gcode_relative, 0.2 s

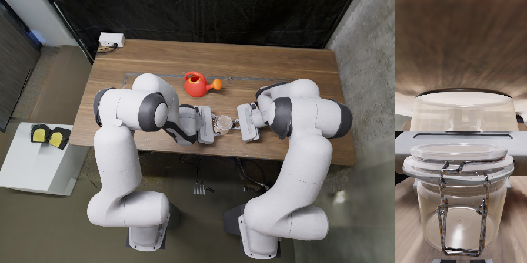R 459 -136 15, -13 88 -47, 99 15 0, 9. L 444 -45 37, 13 -90 -41, 99 14 -1, 75. Camera -35 25 1100, 38 2 -92, 6 -100 0

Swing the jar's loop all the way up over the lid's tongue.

T1 G91 G1 X-0.7 Y5.3 Z-0.2 A0.0 B0.0 C0.0 S11.7
T2 G91 G1 X0.0 Y0.0 Z0.0 A0.0 B0.0 C0.0 S70.6
